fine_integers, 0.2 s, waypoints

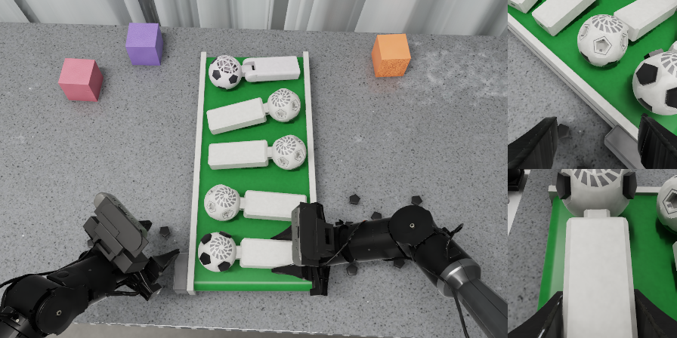R 213 -30 63, 1 78 -62, 100 2 3, 44. L 213 161 119, 53 -51 -67, -69 -72 0, 60. Camera -1 0 850, 42 2 -91, 3 -100 -1
21265,-3042,6330,-16630,-17220,-8328,4391,21255,16127,11916,24391,-9771,10776,5994

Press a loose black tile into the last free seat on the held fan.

21089,-3051,5555,-16655,-17333,-8069,0,21253,16156,11939,24393,-9774,10778,6037
